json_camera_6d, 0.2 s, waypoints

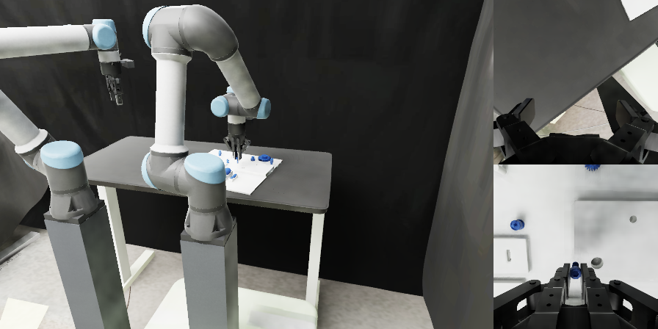R -41 -40 1432, 1 92 39, 91 16 -39, 11. L -529 -258 1304, 0 91 41, 56 34 -75, 85. Camera 585, -1 -92 -38
{"right": {"position": [-0.041, -0.040, 1.432], "rotation": [0.418, -0.353, 0.837, 0.908, 0.156, -0.388], "gripper": 0.011}, "left": {"position": [-0.529, -0.258, 1.304], "rotation": [0.827, -0.227, 0.514, 0.562, 0.338, -0.755], "gripper": 0.085}}

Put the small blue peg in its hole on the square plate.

{"right": {"position": [-0.067, -0.038, 1.426], "rotation": [0.421, -0.354, 0.835, 0.907, 0.155, -0.391], "gripper": 0.000}, "left": {"position": [-0.529, -0.258, 1.304], "rotation": [0.827, -0.227, 0.514, 0.562, 0.338, -0.755], "gripper": 0.085}}
